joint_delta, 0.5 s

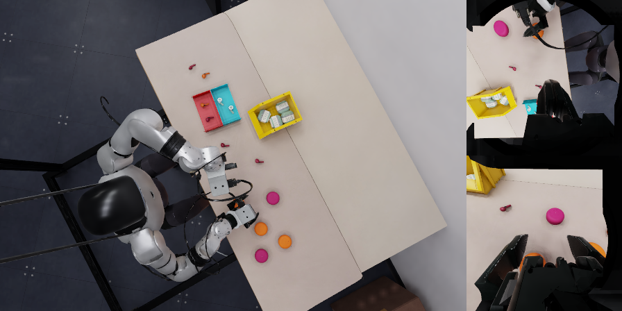R joints -9 -40 1 -29 58 54 -25, 313 -172 55, 78 11 -62, 15 -99 1, 67. L joints -140 35 -106 6 -72 46 -62, 257 -20 202, -1 -21 -98, -98 18 -2, 0. Camera 290 -60 1077, 3 8 -100, 92 -40 0

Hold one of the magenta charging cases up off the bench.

R414414546687419414752501
